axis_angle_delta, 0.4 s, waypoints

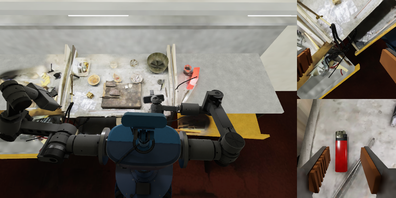R 426 -33 61, 54 9 -84, 18 -98 1, 31. L 222 486 342, 29 -2 -96, -64 -74 -18, 68. Camera -165 -13 1140, 47 0 -88, 4 -100 2

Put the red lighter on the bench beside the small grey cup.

right position: 1.6 0.9 -4.3; rotation: 0.17 0.32 -0.93 0.4; gripper: 3.1
left rotation: 0.00 -1.00 0.00 0.1
